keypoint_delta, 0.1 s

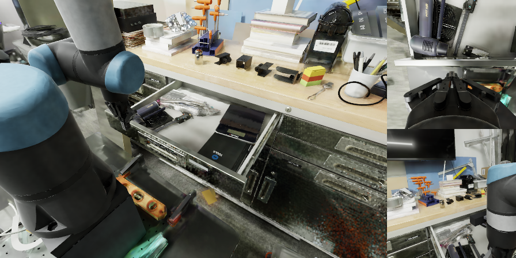R -229 392 491, 0 100 0, 82 0 -57, 1. Camera 339, -1 64 76, 100 1 0

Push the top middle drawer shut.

R502521504504499496496499501
